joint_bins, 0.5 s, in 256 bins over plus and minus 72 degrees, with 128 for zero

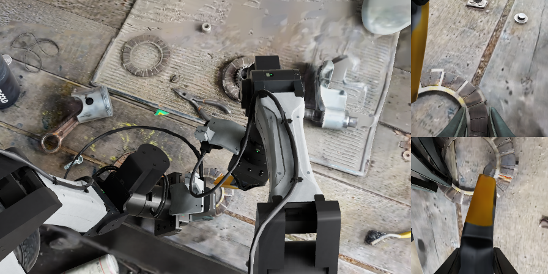R joints 24 126 105 -82 -10 -66, 329 -55 77, -28 6 -96, 96 -1 -28, 25. L joints -28 100 25 30 30 27, 264 -6 16, 31 -73 -61, -92 -39 0, 19. Camera 20 -105 1051, 34 14 -93, 38 -93 0

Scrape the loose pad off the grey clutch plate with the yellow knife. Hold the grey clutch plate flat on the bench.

127 135 140 123 129 127 21 128 128 128 128 128 128 13
